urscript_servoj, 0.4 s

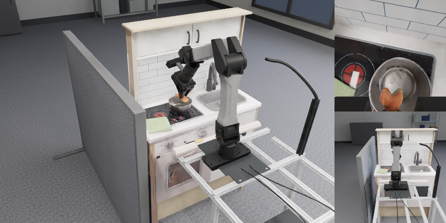R joints -6 96 69 -34 -10 -16, 369 -21 95, 47 12 -87, 22 -98 -2, 16. Camera -691 665 801, 74 -42 -53, -49 -87 1
servoj([-0.1018, 1.6825, 1.1956, -0.6020, -0.1667, -0.2740])
rq_move(201)

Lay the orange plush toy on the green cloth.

servoj([0.0912, 1.5742, 1.0822, -0.6235, -0.0390, -0.0769])
rq_move(220)
